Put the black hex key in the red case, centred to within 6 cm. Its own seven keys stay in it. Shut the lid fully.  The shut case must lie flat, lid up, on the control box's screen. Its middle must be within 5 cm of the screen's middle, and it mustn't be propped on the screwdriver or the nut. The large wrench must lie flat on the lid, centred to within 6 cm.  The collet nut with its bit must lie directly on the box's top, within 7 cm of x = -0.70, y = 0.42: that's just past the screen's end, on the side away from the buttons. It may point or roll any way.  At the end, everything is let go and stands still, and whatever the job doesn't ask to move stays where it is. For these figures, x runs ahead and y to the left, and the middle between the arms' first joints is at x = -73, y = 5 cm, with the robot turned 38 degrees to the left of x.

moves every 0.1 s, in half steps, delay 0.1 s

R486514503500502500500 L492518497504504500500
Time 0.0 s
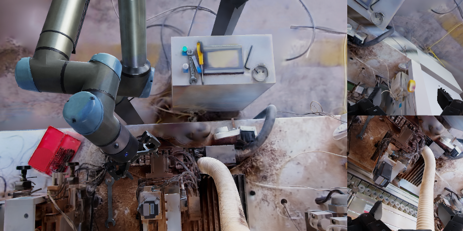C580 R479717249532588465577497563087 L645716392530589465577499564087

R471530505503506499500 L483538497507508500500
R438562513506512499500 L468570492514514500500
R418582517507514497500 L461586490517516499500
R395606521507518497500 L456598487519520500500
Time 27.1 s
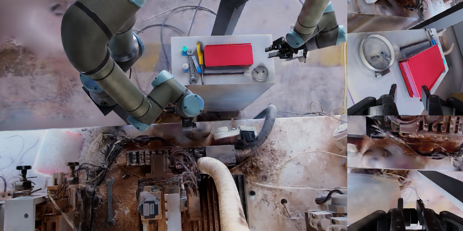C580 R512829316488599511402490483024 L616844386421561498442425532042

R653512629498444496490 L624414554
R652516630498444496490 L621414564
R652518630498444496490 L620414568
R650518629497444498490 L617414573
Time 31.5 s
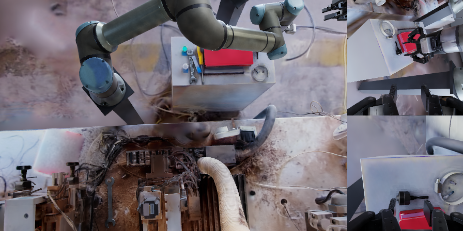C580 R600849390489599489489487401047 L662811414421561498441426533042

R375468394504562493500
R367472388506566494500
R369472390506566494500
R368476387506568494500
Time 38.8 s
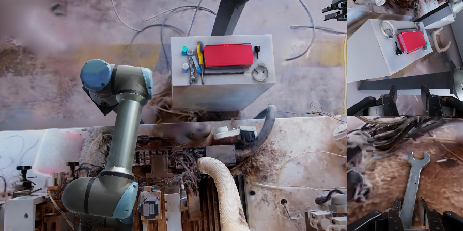C580 R424912207474581553593506537022 L662811414421561498441426533042

R502498497498500499478
R510490495498502499479
R516484493498502499479
R522474490500502500479
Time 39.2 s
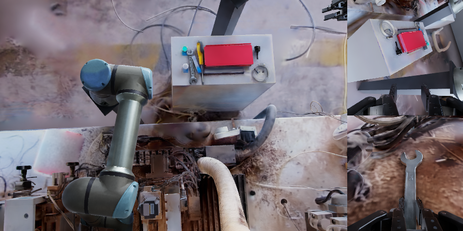C580 R425911207474581553593506537021 L662811414421561498441426533042

R525470487
R520472484
R517476485
R508486491
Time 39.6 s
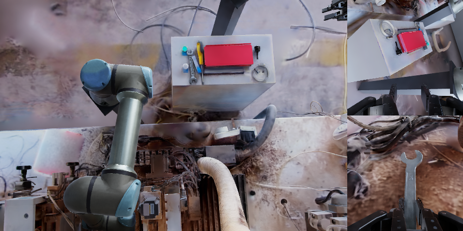C580 R429907205475581553593505536021 L662811414421561498441426533042

R506492494
R502498497
R502498497
R502498497
hold
R501482503497502501490
R502466508494502501490
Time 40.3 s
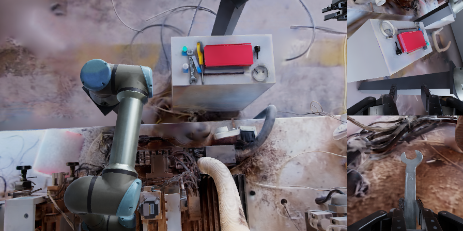C580 R429906205475581553593506536021 L662811414421561498441426533042

R503438518490504501490
R503426525487506499490
R501410532485506498490
R496410533487506499490
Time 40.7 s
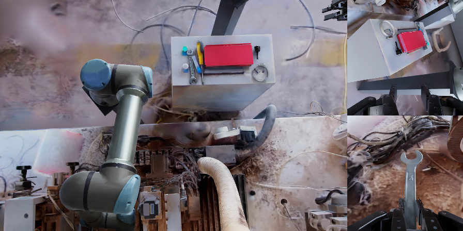C580 R430893209476585548594508533021 L662811414421561498441426533042

R495408535488506500490
R494408536488506500490
R495406542487504499490
R493404545487502499490
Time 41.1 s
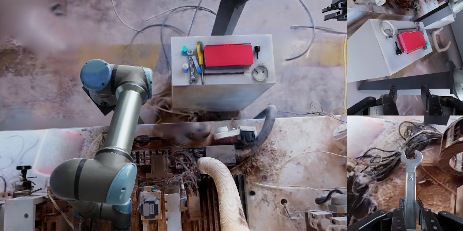C580 R429876215478588541595510529021 L662811414421561498441426533042

R496406552488500497490
R497406554488500497490
R502406565488500497490
R503402570487500499490
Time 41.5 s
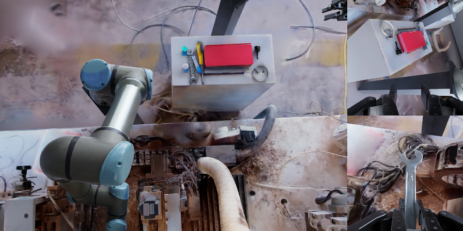C580 R429859225480592534595511528021 L662811414421561498441426533042

R509398588488496497490
R513394600486494496490
R523402614486490496490
R533410617486490496490
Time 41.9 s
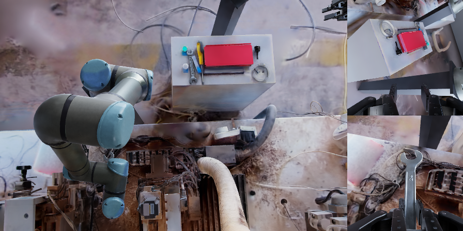C580 R431840242481595526595511530021 L662811414421561498441426533042

R551426619489486498490
R563436617493484500490
R581454612496480502490
R592462609496478502490
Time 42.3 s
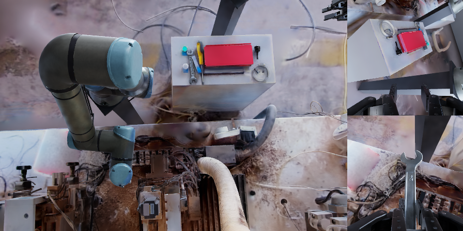C580 R442828263479596518591513539021 L662811414421561498441426533042

R605476608498476503490
R612482608500474504490
R614492604501474506490
R614494604501474506490
